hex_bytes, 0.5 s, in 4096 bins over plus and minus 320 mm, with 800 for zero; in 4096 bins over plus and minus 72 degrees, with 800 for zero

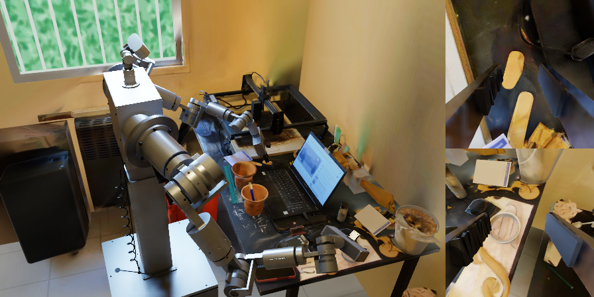R 539 1212 1084, 63 62 47, 60 0 -80, 60. L 250 1313 1821, 40 92 0, -2 0 -100, 39. Camera 1356, 0 56 83, 100 0 0

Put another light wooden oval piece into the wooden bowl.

8008008008008008006068048037FD7CC7E1859952
